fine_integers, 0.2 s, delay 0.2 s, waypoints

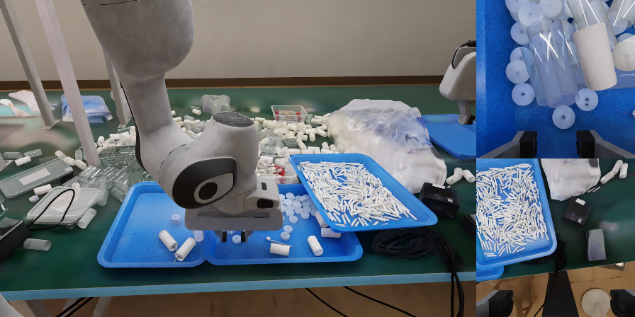R 324 -391 302, -3 0 -100, 0 -100 0, 78. L 271 60 30, 4 1 -100, 8 -100 -1, 32. Camera -168 14 498, 85 7 -52, 8 -100 0
32362,-39135,30190,31374,74,-481,7798,27064,6010,3048,-31305,-1322,-556,3176

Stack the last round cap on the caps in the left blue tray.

32365,-39136,30192,31374,74,-480,7798,27935,5496,1793,-31377,-1086,-718,3233
